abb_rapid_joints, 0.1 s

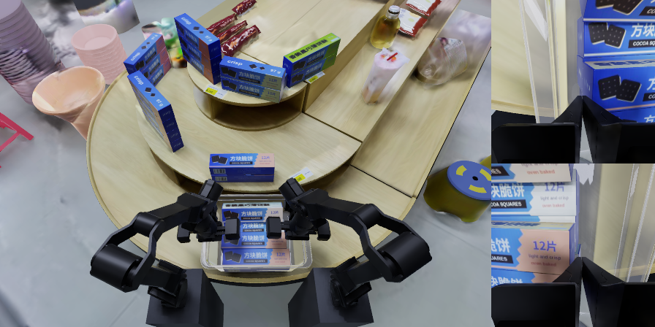R joints 29 85 32 -34 -8 29, 167 -110 126, -2 15 -99, 0 -99 -15, 0. L joints -23 82 29 -34 9 -23, 167 131 124, 0 -16 -99, 0 -99 16, 0. Camera -138 16 1009, 55 2 -83, 0 -100 -2
T_ROB_R: MoveAbsJ [29.1,84.8,32.3,-34.4,-7.9,29.1], vmax, fine, tool0;
T_ROB_R: g_MoveTo 0.0;
T_ROB_L: MoveAbsJ [-22.8,81.9,29.3,-34.0,8.5,-23.1], vmax, fine, tool0;
T_ROB_L: g_MoveTo 0.0;

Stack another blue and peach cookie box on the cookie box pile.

T_ROB_R: MoveAbsJ [29.1,87.2,30.5,-30.0,-7.9,28.9], vmax, fine, tool0;
T_ROB_L: MoveAbsJ [-22.8,84.7,27.7,-29.6,8.5,-23.0], vmax, fine, tool0;
